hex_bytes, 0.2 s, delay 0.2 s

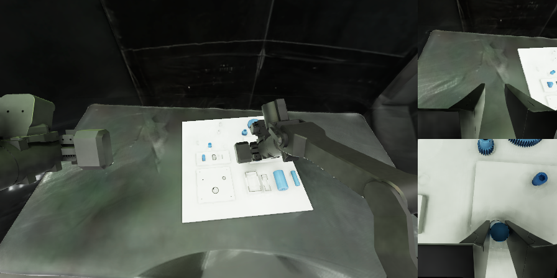R 164 511 317, -7 91 41, 99 0 16, 13. L -252 283 205, 2 67 75, 100 -2 0, 21. Camera 551, 0 81 59, 100 1 0

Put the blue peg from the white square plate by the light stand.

81B8007C780C8007EFE30800800800800800800C05
